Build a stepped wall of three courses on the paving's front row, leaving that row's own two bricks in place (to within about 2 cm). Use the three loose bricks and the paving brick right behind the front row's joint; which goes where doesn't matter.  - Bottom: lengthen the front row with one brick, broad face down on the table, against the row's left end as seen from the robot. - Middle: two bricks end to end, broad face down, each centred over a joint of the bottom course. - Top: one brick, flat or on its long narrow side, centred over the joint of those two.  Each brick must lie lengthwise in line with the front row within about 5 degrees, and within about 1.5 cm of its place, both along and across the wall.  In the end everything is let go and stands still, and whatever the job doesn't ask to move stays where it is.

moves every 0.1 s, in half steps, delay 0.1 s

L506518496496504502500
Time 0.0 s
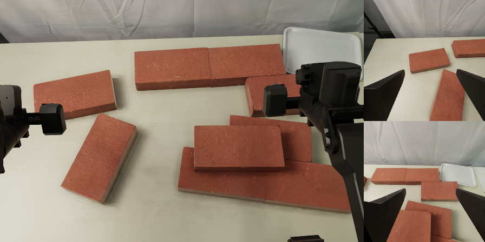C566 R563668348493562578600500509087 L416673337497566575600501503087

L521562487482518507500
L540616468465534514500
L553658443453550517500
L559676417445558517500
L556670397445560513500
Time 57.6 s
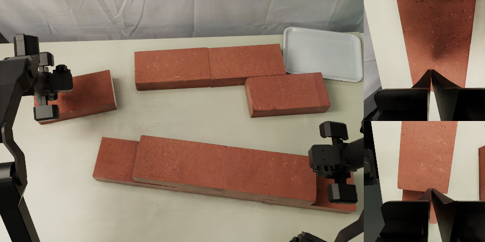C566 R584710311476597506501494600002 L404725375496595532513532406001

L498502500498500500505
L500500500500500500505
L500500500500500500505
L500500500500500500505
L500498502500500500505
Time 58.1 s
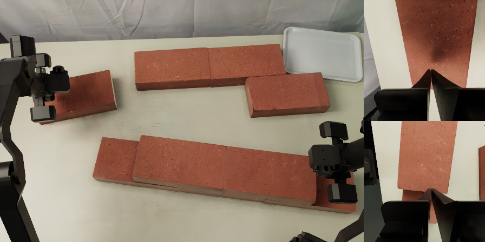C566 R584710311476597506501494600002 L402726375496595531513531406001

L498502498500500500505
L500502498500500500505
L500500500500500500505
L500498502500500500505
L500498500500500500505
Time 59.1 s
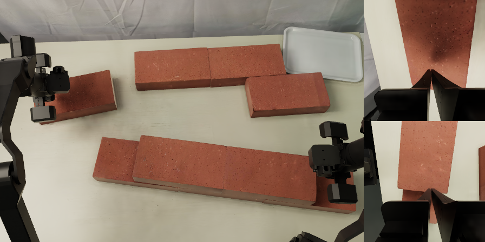C566 R584710311476597506501494600002 L402726375496595531513531406001

L500502500500500500505
L500500502500500500505
L500500500500500500505
L500498500500500500505
L500502500500500500505
L500498502500500500505
L500500500500500500505
L500498500500500500505
L500502498500500500505
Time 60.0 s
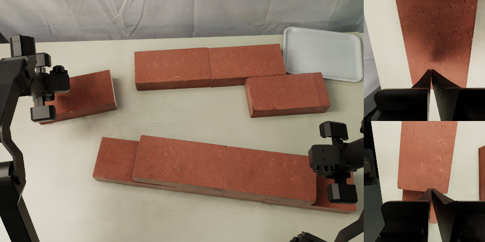C566 R584710311476597506501494600002 L402726375496595531513531406001

L500500500500500500505
L500500500500500500505
L500498502500500500505
L500502500500500500505
L500500500500500500505
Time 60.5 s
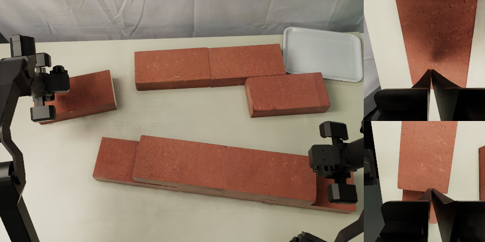C566 R584710311476597506501494600002 L402726375496595531513531406001

L500502498500500500505
L500500500500500500505
L500500502500500500505
L500498500500500500505
L500500500500500500505
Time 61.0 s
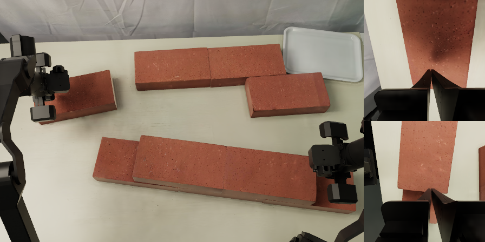C566 R584710311476597506501494600002 L402726375496595531513531406001

L500502500500500500505
L500500500500500500505
L500500500500500500505
L500512500500500500505
L498524500500500500505
L498530500500500500505
L500520500500500500505
L500520500500500500505
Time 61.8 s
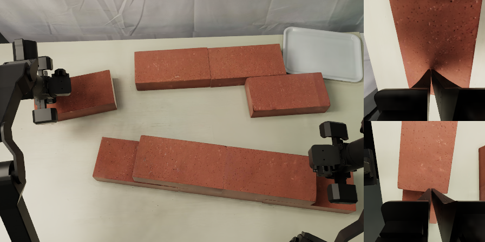C566 R584710311476597506501494600002 L402730375496595531513531406001

L500524500500500500505
L500522500500500500505
L509516490494498498505
L517510481490496495505
L521510475486494495505
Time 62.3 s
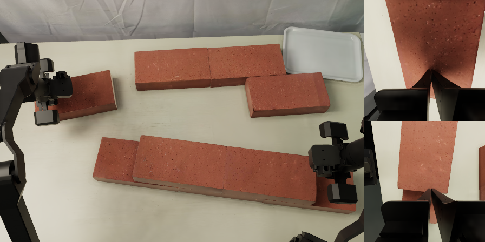C566 R584710311476597506501494600002 L402732375496595531514532406001

L526510473486494495505
L526510473486496495505
L526512473486496495505
L526510473486496495505
L526510473484494495505
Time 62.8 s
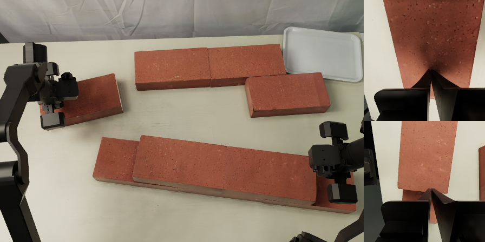C566 R584710311476597506501494600002 L407732370497597523519523404001

L525508475484494495505
L524510473486496495505
L524510473486496497505
L526510473486496497505
L523508475486494497505
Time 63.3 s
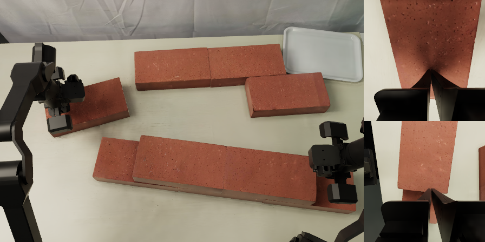C566 R584710311476597506501494600002 L413732364499599513524513404001

L523510475486496497505
L519510477486496497505
L517508481490496497505
L511494489494498500505
L504480492496500500505
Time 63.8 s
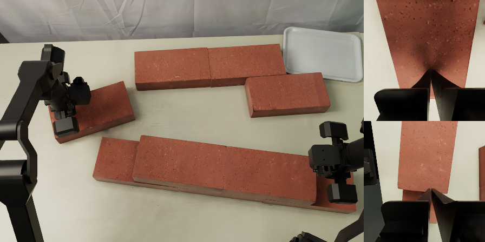C566 R584710311476597506501494600002 L417732360500600505527505404001

L502460494498500500505
L502444498500500500505
L500460502502500500505
L500486500500500500505
L500502500500500500505
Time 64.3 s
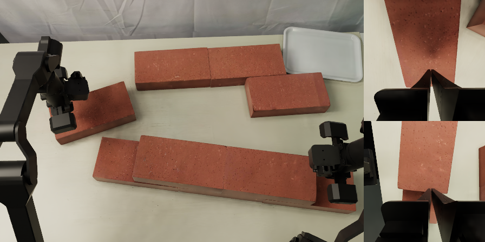C566 R584710311476597506501494600002 L418724358500600502527502404001

L500500500500500500505
L500500500500500500505
L500498502500500500505
L500500500500500500505
L500500500500500500505
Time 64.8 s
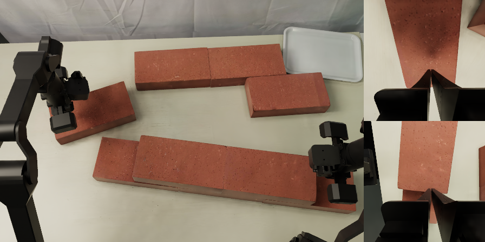C566 R584710311476597506501494600002 L418724358500600502527502404001

L500502500500500500505
L500500500500500500505
L500500500500500500505
L486502497500498494505
L455510489501496484505
L421516480504494472505
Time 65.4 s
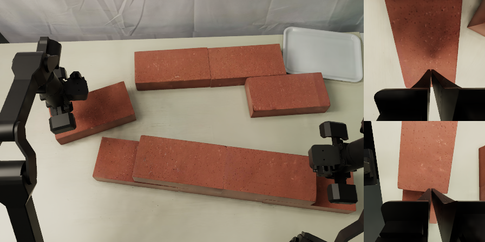C566 R584710311476597506501494600002 L416725358503600502528501404001

L406516471508492464505
L414512469510492467505
L443506479509494478505
L478502491504498492505
L498500498502500498505
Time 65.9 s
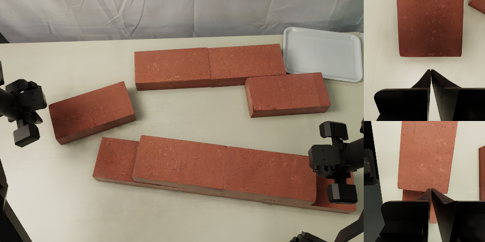C566 R584710311476597506501494600002 L398728352526596509535499406001

L502500500500500500505
L500500500500500500505
L500498500500500500505
L500500500500500500505
L500500502500500500505
L502500500500500500505
L500500500500500500505
L500502500500500500505
L500498500500500500505
L500500500500500500505
L500500500500500500505
L500500500500500500505
L500500500500500500505
L500500500500500500505
L500500500500500500505
R499500510502498500500 L500500500500500500505
R496498534504494498500 L500500500500500500505
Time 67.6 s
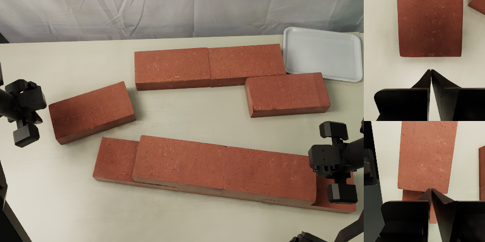C566 R584710311476597506501494600002 L398728352526596509534500406001

R490494568510490497500 L500500500500500500505
R476492603514484497500 L500500500500500500505
R456494632518480497500 L500500500500500500505
R431494656520476497500 L500500500500500500505
R398500669524472499500 L500500500500500500505
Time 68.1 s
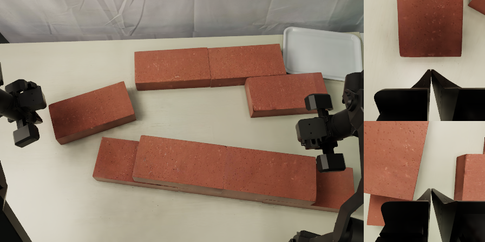C566 R578709334477596513488484598002 L398728352526596509534500406001

R360506672526470503500 L500500500500500500505
R323514662526468505500 L500500500500500500505
R290522644526468509500 L500500500500500500505
R263528615525466513500 L500500500500500500505
R251534580523468515500 L500500500500500500505
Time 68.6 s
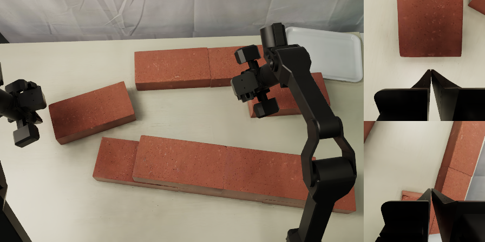C566 R536714374468591526464463585002 L398728352526596509534500406001

R249538544519470517500 L500500500500500500505
R261538515517472517500 L500500500500500500505
R286536488513474517500 L500500500500500500505
R325530474509478515500 L500500500500500500505
R371524473505484512500 L500500500500500500505
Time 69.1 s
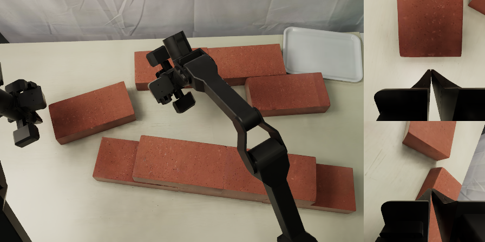C566 R478725380449581529451445568002 L398728352526596509534500406001

R423514482504492508500 L500500500500500500505
R470504492 L500500500500500500505
R496500500 L500500500500500500505
L500500500500500500505
L500500500500500500505
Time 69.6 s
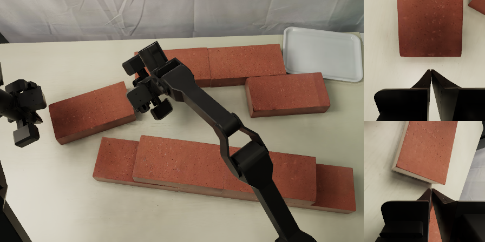C566 R465727377444578528450441564002 L398728352526596509534500406001

L500500500500500500505
L500500500500500500505
L500500500500500500540
L500500500500500500540
L500500500500500500529
L500500500500500500507
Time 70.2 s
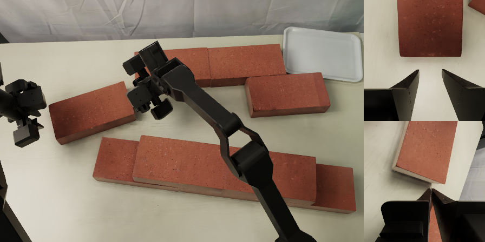C566 R465727377444578528450441564002 L398728352526596509534500406041

hold
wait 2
R498512500 L502512500
R496524500 L504524502
R498532500 L504530502
R496534498 L504530502
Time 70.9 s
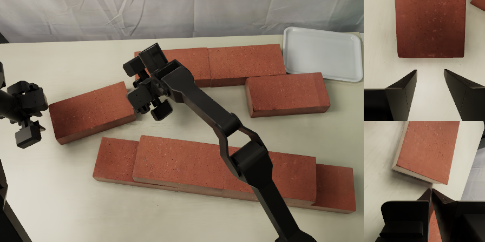C566 R465730377444578528450441564002 L398730352526596509534500406045

R496526498 L504526500
R490522495 L510524503
R486522495 L514522505
R484518495 L516520507
R484510495 L516512505
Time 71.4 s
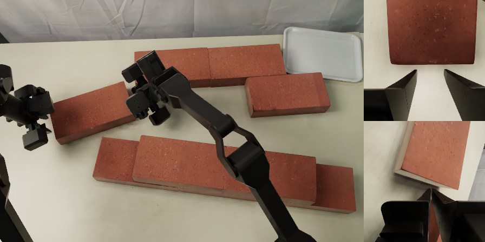C566 R463736376444578528450441564002 L400736353526596509534500406045

R482504493 L518504505
R484500493 L516502505
R488498495 L512502505
R486500493 L514502505
R490492493 L514492503
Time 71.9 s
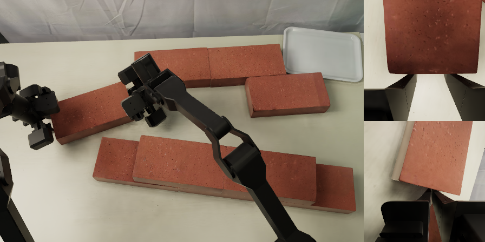C566 R460737376445578529451441564002 L403737354525596509535500406045

R496484492 L512486499
R501472486 L516472495
R503458484 L520458495
R501470488 L516472497
R495486490 L510490501
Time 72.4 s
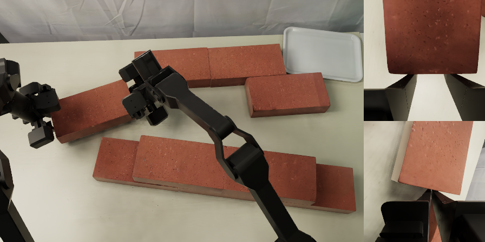C566 R462732375446579529451442565002 L405732353524597509535500406045

R491500489 L506500500
R490498491 L506500500
R490498491 L506498502
R490496491 L508498502
R490498491 L508500502
R490496491 L508500502
R490498491 L506500500
R501462474498502500500 L514462495500508498500
R514426457498510498500 L525426487500514498500
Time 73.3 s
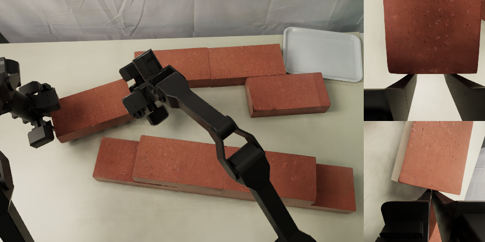C566 R463731374446579529451442565002 L405731353524597509535500406045

R517410439498512498500 L527410476502516498500
R518416429498514498500 L524416463500514498500
R520428421496512498500 L528424458500516498500
R527428419496514498500 L535426456500516498500
R523452443498510500500 L534454472502512498500
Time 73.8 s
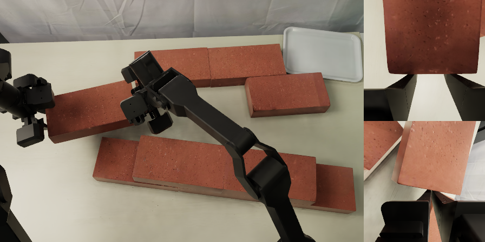C566 R469711360453581535458445572002 L410711345525597505524499403045

R518476465 L531478484500506496500
R515492477500500502500 L531492492500506496500
R515492475498502500500 L531490490
R513490475 L531492490500506498500
R515490477500502500500 L531492490
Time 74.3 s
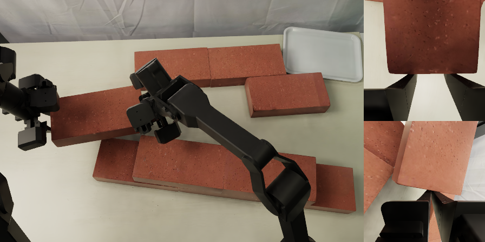C566 R476706353457582537461446575002 L415706341526597504519499402045

R515490477 L531490490500504498500
R509492480500500502500 L524492493
R509494482498500502500 L526496495500504498500
R515496483498502502500 L530498496500506498500
R519498481 L534498494502506496500
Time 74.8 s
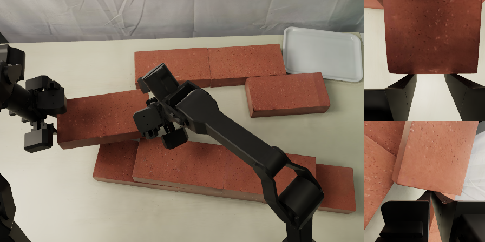C566 R481705349459583538463446576002 L420704339525597503516499401045

R517498481500502502500 L534498494502506496500
R517496481 L534498494
R519498481498502500500 L534498496500506498500
R519498483 L534500494500506498500
R511496485500500502500 L528498496
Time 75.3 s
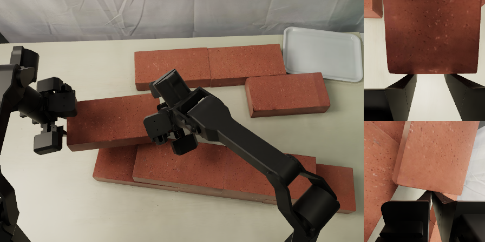C566 R488705346461583539465447578002 L427704338525597503512500401045

R513498485500502502500 L528498496500504498500
R515496485 L532498494
R517498481500502500500 L534498494500506496500
R519496483 L534498494500506496500
R517496481500502502500 L534498494500506498500
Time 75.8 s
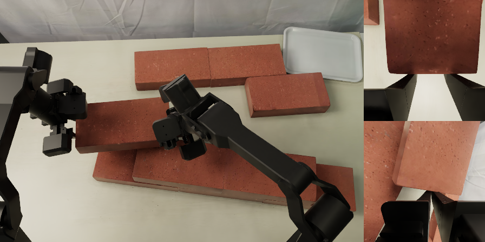C566 R494705343463584540467448579002 L432704337525597502510499400045

R519498483 L536498494
R519500481498502502500 L536498494500504496500
R511498487 L528498494
R511496487500500502500 L526498493500504498500
R515496485500500500500 L532498496500506498500
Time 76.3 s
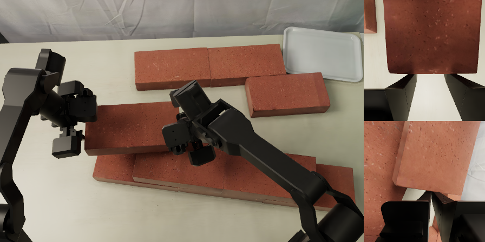C566 R500705340465584541470448580002 L438704335525597501507499400045

R519496481500502500500 L536498494500506496500
R519498481 L536498494500506496500
R519498483498502502500 L537498492500506496500
R519496483 L536498494500506496500
R517496483500502502500 L534498494
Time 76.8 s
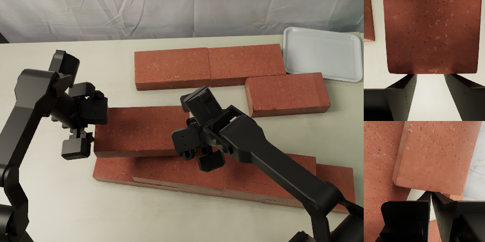C566 R506705336468585542472449581002 L445704334525597500503499400045

R511496489 L528496496
R511496487500502502500 L528498494500504498500
R515496485 L532498494502506498500
R519498483498502502500 L537498492500506496500
R519498483 L537498492500506496500
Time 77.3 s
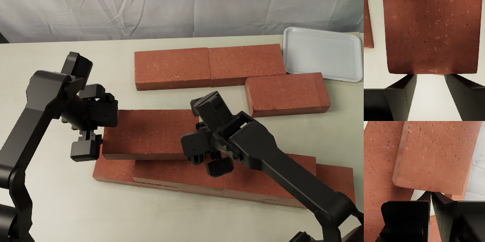C566 R512705333470585543475450583002 L450704333525597500501500400045

R519498483498502502500 L537496492500506498500
R519498483 L536496494500506498500
R519498483500502502500 L536498494500506496500
R511496489 L528500494
R511498489500502502500 L528500494
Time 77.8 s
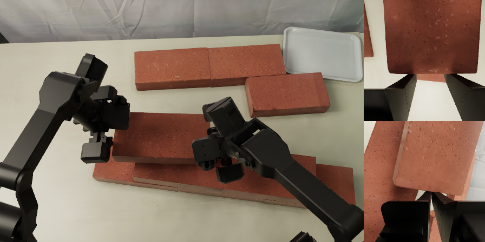C566 R518705330472586543477451584002 L457704332525597499497500400045

R515498485 L532498494500504498500
R519498483500502502500 L537498492500506498500
R519496485498502502500 L537498492500506496500
R519498485498502500500 L537498492498506496500
R519496483 L537498492498506496500
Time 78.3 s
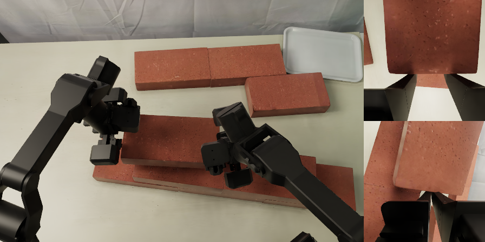C566 R524705327474586543480451585002 L463704330525597498494500400045

R521498483500502502500 L537498492500506496500
R511498489 L528498494
R511498489500500502500 L528498496
R515496487500502502500 L532496494500504498500
R519496485 L537498492500506498500
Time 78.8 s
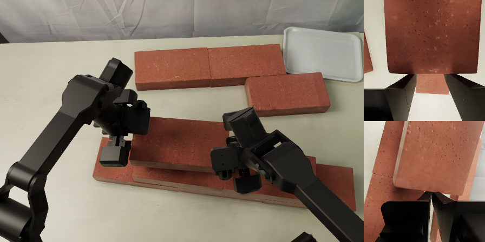C566 R530705324476587544482452586002 L469704329525597498492500400045

R519498485500502502500 L537498492500506498500
R519498485 L537498492498506496500
R519498483498502502500 L539498492498506496500
R519498485 L537498492500506496500
R511498489 L529498492
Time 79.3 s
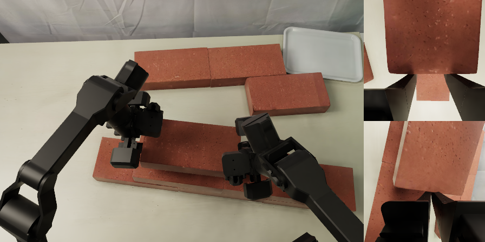C566 R537705320478587544485452587002 L476704328525597496488499401045

R513498491500500502500 L529496492
R515498489 L533498490
R521498487 L539498486
R521498487500498500500 L537498488
R521498487 L537498488
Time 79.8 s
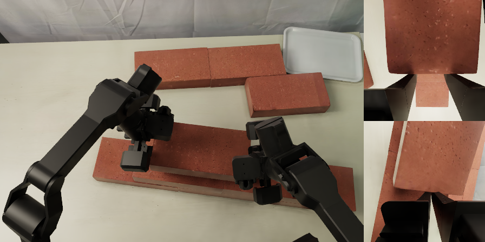C566 R543705318480587544487453587002 L482704326525597497487500401045

R517500487 L537498488
R517500489498498502500 L535496488
R510498493 L527496491
R508496494 L526498493
R508496494 L527496491
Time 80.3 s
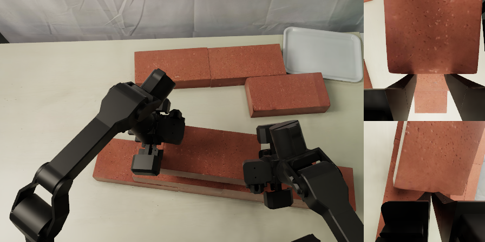C566 R548705316481588543487454588002 L487704324525597497487500401045

R510500493500498502500 L527498489
R508498492 L527498491
R506498492 L525498491
R504498494 L523498491
R504498494500498502500 L520496493
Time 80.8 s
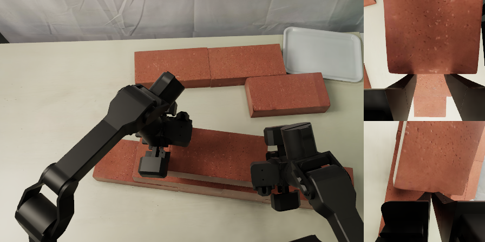C566 R552705314481588543487454588002 L491704323524597497487500401045

R502498494 L518496495
R500500496 L518496493
R500500496 L518496493
R502498496 L518498493
R502498494 L518498493498504496500
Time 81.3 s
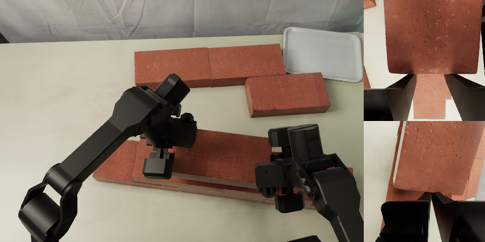C566 R554705314482588543487454588002 L493704322524597497487500401045

R500500494500498500500 L518498495
R500500496 L518496495
R500498496 L518496493
R502498496 L518496493
R502498496 L518498493
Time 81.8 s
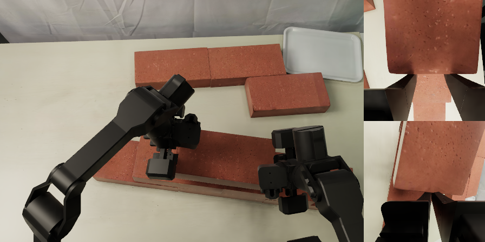C566 R556705313483588543487454588002 L495704321524597496486499401045

R500500496 L519498491
R498500496 L514496493
R494500498 L512498495
R492498498 L510498497
R492500500 L510498497
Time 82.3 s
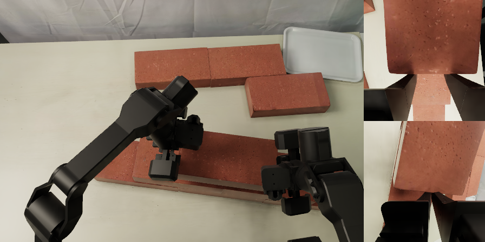C566 R558705312483588543487454588002 L497704321524597496486499401045

R492498500 L510496497
R492498500 L510496497
R492498500 L510496497
R492498500 L510496497
R492498500 L510498495
R492498500 L510496497
R492498500 L510496497
R492498500 L510496495
R494498500 L510498497
R492498500 L510496497
R492498500 L510496497
R492498500 L510496497
R496510502 L512506497
R500522504500496502500 L516518497
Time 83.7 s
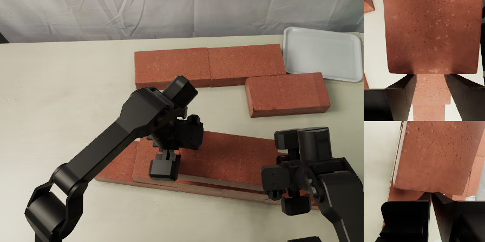C566 R558705312483588543487454588002 L497705321524597496486499401045

R498524504 L516522497500500496500
R496524502 L514522497
R494526500 L510524499
R492526500 L510522497
R492518500 L510516497
